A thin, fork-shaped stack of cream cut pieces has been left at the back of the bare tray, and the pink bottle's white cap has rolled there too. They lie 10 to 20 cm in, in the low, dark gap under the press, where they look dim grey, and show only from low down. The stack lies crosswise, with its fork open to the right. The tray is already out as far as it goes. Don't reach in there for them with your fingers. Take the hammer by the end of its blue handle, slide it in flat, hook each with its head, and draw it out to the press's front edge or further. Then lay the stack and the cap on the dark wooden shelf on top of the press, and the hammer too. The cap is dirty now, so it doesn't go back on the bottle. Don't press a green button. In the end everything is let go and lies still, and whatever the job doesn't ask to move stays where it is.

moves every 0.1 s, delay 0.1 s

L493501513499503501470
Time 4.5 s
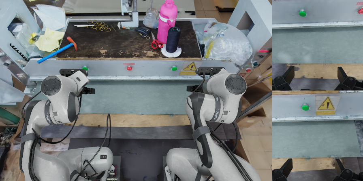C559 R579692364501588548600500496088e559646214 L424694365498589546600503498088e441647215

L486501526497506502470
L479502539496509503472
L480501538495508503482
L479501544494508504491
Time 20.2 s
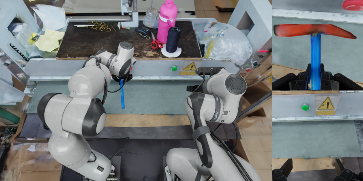C559 R579692364501588548600500496088e559646214 L470739406484599500598516510021e446624302

L527531496503498497490
L529534496503497497490
L524526495503498497490
L525528495503497497490
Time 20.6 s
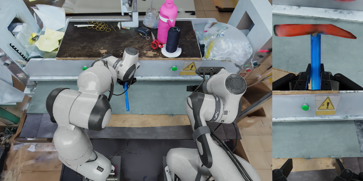C559 R579692364501588548600500496088e559646214 L477750406484599500598516512021e450626308

L526529496503497497490
L528532497503497497490
L524525497503498498490
L526526499503497498490
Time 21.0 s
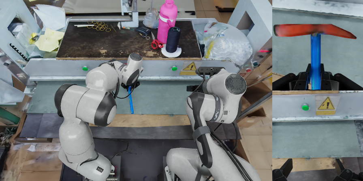C559 R579692364501588548600500496088e559646214 L482761405485599500598515514021e454630313

L527527501503497498490
L529531502503497498490
L524524502503498498490
L523525502503498498490
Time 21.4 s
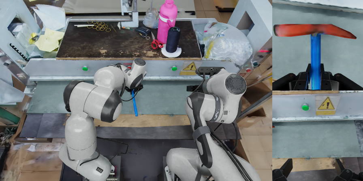C559 R579692364501588548600500496088e559646214 L489771405485599500598515516021e458634319

L521523502503498498490
L519521502503498498490
L517518502503498498490
L514510501503498498490
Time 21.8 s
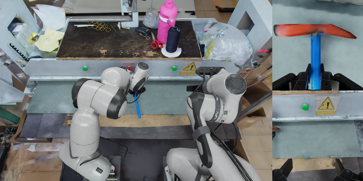C559 R579692364501588548600500496088e559646214 L493781405485599499597515517021e462639324

L511507501503499498490
L509504501503499498490
L507503501503499498490
L507503500503499498490
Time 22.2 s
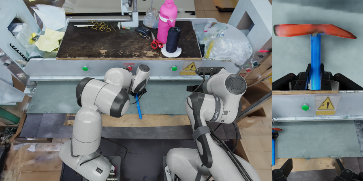C559 R579692364501588548600500496088e559646214 L494786406485599499597515518021e464642327

L506502500503499498490
L506502500503499498490
L506502500503499498490
L506500500504499498490
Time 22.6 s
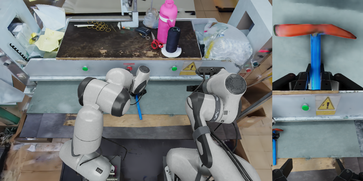C559 R579692364501588548600500496088e559646214 L495789406485599499597515518021e465644328

L506497500503499498490
L505496499503499499490
L505496499503499499490
L505496499503499499490
L505496499503499499490
